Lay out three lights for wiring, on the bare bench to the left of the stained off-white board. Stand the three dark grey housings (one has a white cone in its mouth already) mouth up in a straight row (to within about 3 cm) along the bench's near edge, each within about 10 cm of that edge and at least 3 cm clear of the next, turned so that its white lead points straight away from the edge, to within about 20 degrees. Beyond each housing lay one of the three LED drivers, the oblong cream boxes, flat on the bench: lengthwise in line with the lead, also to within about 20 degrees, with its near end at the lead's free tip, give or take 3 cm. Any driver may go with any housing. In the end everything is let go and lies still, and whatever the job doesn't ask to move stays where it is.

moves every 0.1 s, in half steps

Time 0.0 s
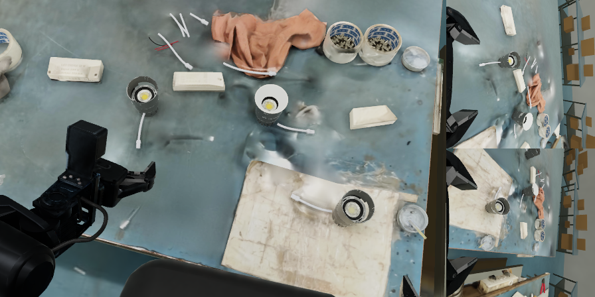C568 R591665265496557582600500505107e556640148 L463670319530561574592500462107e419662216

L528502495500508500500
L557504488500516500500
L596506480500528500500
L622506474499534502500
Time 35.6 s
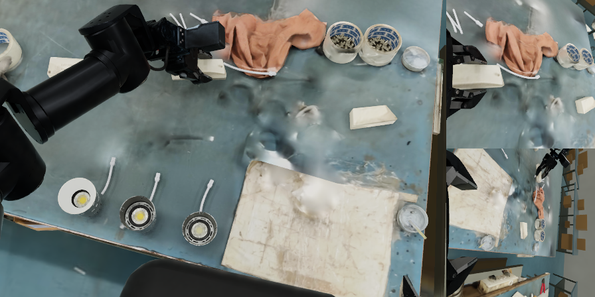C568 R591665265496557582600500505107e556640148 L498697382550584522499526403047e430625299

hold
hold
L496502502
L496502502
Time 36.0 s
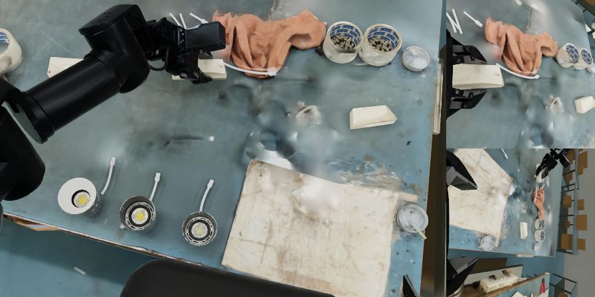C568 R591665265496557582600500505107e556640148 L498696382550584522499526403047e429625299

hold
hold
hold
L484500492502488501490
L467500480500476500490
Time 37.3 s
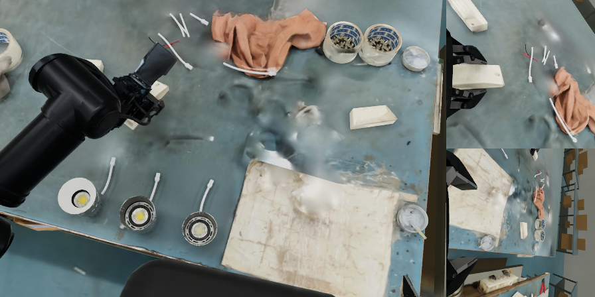C568 R591665265496557582600500505107e556640148 L463697362509583555578528444047e413646275

L424530441498438496490
L430538446496444495490
L455542463498464496490
L476544479498480496490
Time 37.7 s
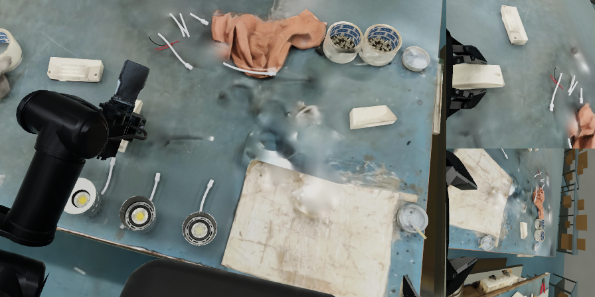C568 R591665265496557582600500505107e556640148 L451703354493584554592526471047e422658261

L491536492498492499490e483500489
L496528495e474492499
L491514499501500503532
L496504499502500501532
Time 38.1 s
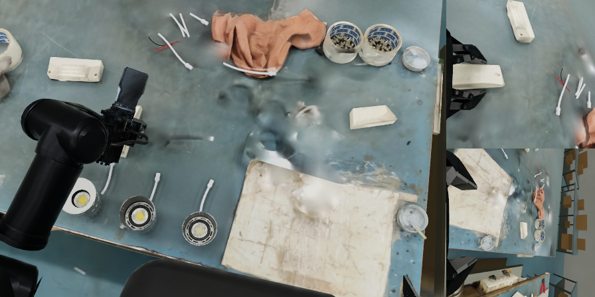C568 R591665265496557582600500505107e556640148 L451709353492584554593525474058e419658260

L497500501500500500527
L497500501499500502510
hold
hold
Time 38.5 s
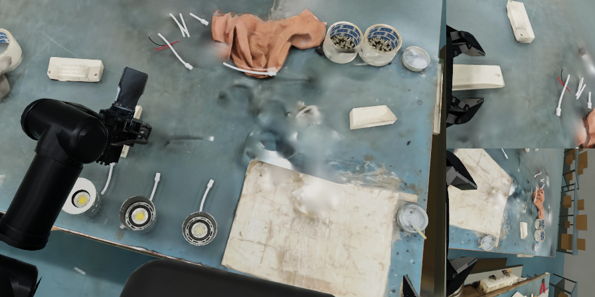C568 R591665265496557582600500505107e556640148 L450709353492584554593526474077e419658260

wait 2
L500478500
L500458500
L488440521494514501500
L474436535486528503500e423420585
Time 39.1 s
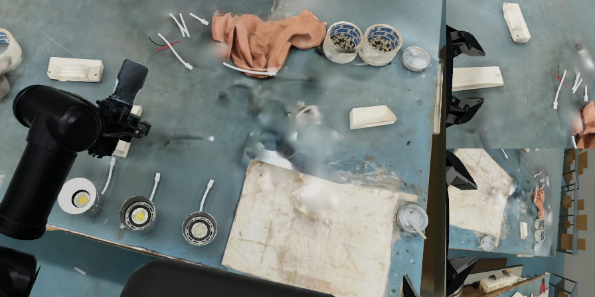C568 R591665265496557582600500505107e556640148 L451702353497587549591523465077e416653266

L445442560484540513500
L430456571479548520500
L431468569482552524507
L431472569482552526507e469352578
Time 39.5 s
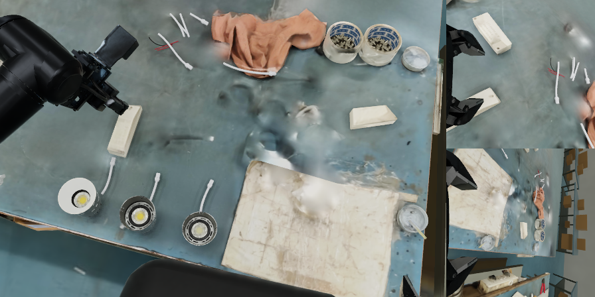C568 R591665265496557582600500505107e556640148 L441695364503593536571523434080e401627285

L428476567483554529505e495376562
L423474574483558532500e511400551
L418476575487560537500
L424480569490556537500
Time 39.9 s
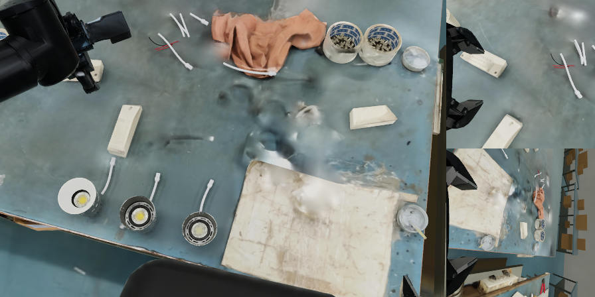C568 R591665265496557582600500505107e556640148 L428692378495597526533526409083e403610294

L438484559492552533500
L441484559496548531500
L455490545499536523500
L469494532499524516500
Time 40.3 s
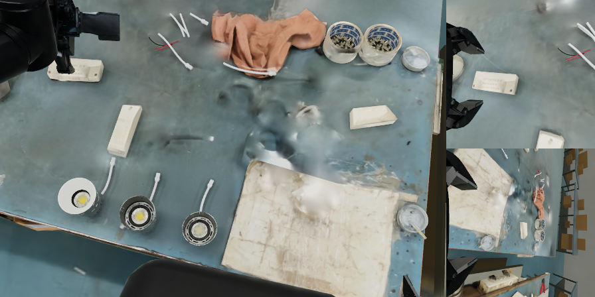C568 R591665265496557582600500505107e556640148 L418689388485595526499526403083e407606297

L485498514500512507500
L495498504
hold
hold
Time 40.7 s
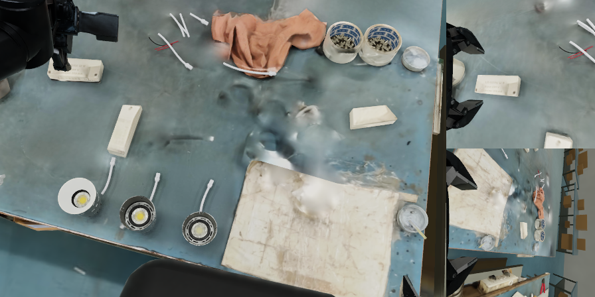C568 R591665265496557582600500505107e556640148 L417689389484595527495526404083e408606298

hold
L496524499
L493546500499502502500
L492574494
L494586494498502499500
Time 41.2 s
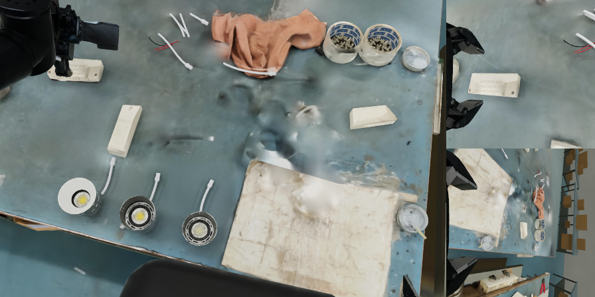C568 R591665265496557582600500505107e556640148 L415698390484595528494527404083e411610299

L493578493
L494562494
L499540497
L501530496
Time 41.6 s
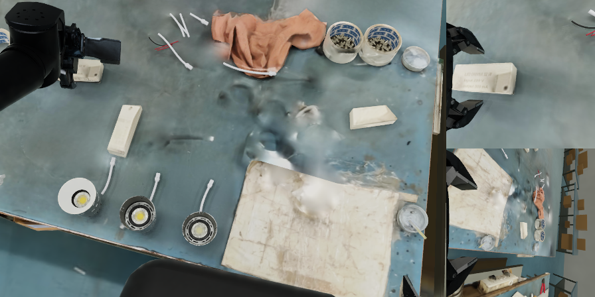C568 R591665265496557582600500505107e556640148 L414708390484595527493526404083e417617299

L502516497500500500460
L502508497500500500460
L504504498498500499460
L501504498498500499460
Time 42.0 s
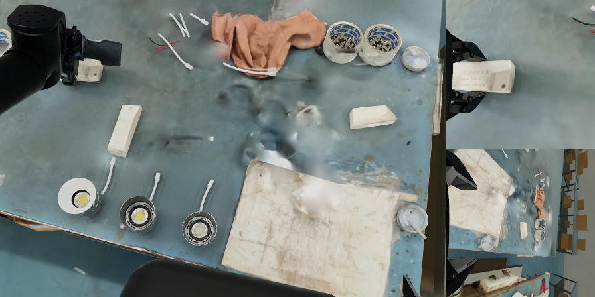C568 R591665265496557582600500505107e556640148 L414710390484595527494526404056e418617299

L503504499500500500460
L506502499500500500460
L505478496
L505454496
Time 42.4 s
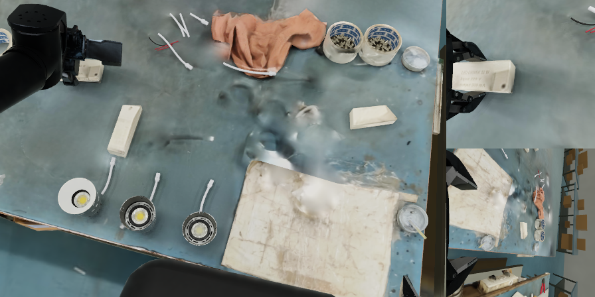C568 R591665265496557582600500505107e556640148 L414709389484595527493526404056e417617299

L501436503
L501434506
L502458504
L501484503
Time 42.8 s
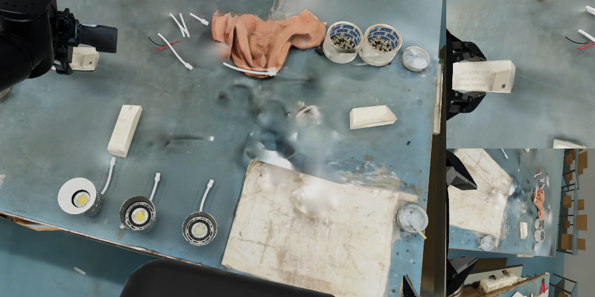C568 R591665265496557582600500505107e556640148 L414698390484595527493526404056e410610298

hold
hold
hold
L516492484500514500490
L533484472500528500490
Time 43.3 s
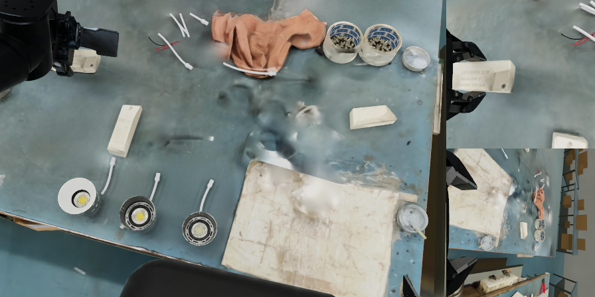C568 R591665265496557582600500505107e556640148 L416697387485595528487526404056e407609297

L561484452498550499490
L583492435498566499490
L590500424498572499490
L590504424500572500490
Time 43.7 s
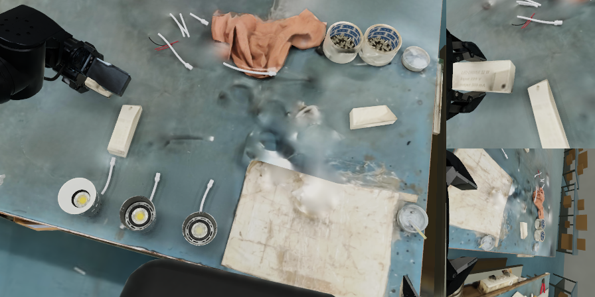C568 R591665265496557582600500505107e556640148 L432696375499595531445526420056e396604291

L590506424501572498490
L590508424498572499490
L588506424498572499490
L590506428498572499490e502504501
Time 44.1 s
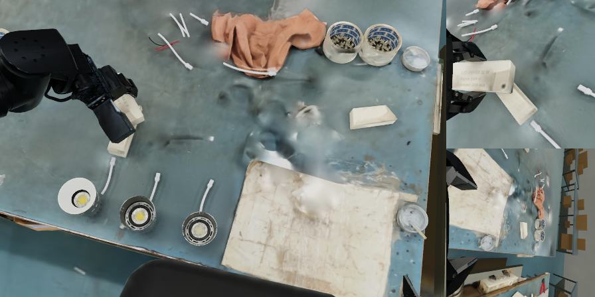C568 R591665265496557582600500505107e556640148 L451697359515595527412526459056e394602290

L588510427500570500490e510508507
L592514425499570497490
L590522424498570499490
L585528432499566502490
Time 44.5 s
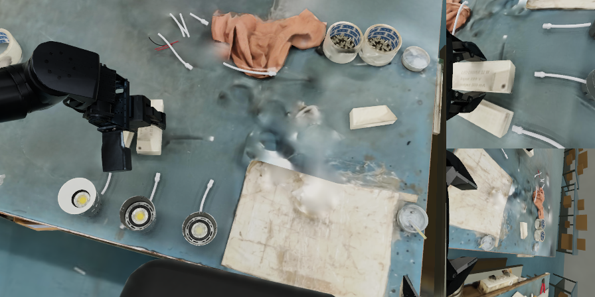C568 R591665265496557582600500505107e556640148 L468701344527595516404526507056e398604292

L561538452499544502490
L536544471500526500490
L512540486498512499490
L504532491
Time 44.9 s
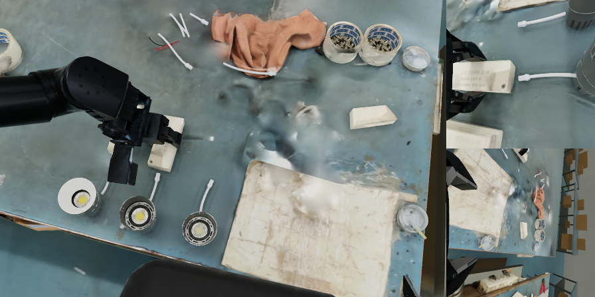C568 R591665265496557582600500505107e556640148 L475708339529595511406526523056e404606296

L500516500499500502530
L501506498499500502530
L503500499500500500525
L503500499500500500509
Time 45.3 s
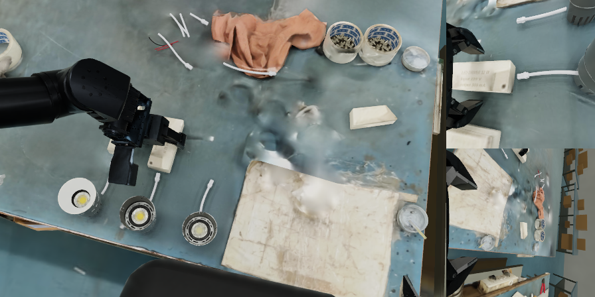C568 R591665265496557582600500505107e556640148 L475710339529595511406526523083e405607296

hold
hold
hold
hold
R502506523497510501471 L503482499
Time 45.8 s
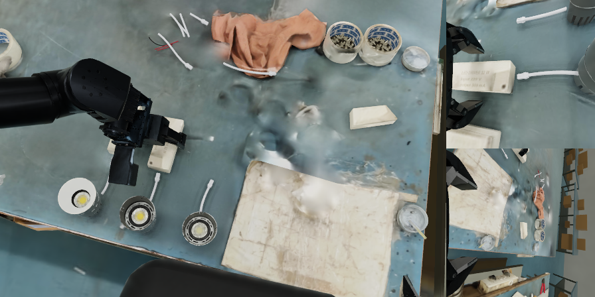C568 R592666265498558581600500503104e557642151 L475709339528595511406525523084e404606296

R502512547493522503471 L501464498
R494510590494534506476 L489440502497486501500
R494510619493544507493e518628705 L475428505496470502500
R489492606500530507500e506590673 L459430506493452503500
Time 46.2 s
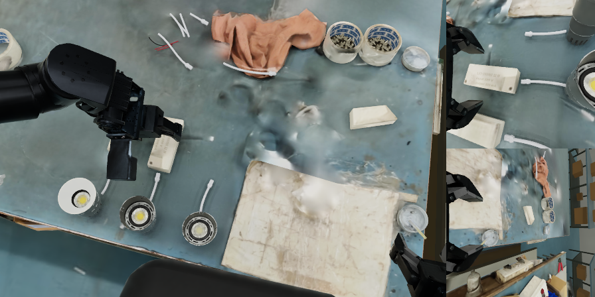C568 R593672279516566574597502476077e560659174 L471698339525596512403524507084e398603293

R492482576507516504500 L449438504489440505500
R501498556499520504500 L443448502486436503500
R498512559494524508500e537514578 L446452502486434500500
R514518587489540509500e507522628 L443458502486432500500
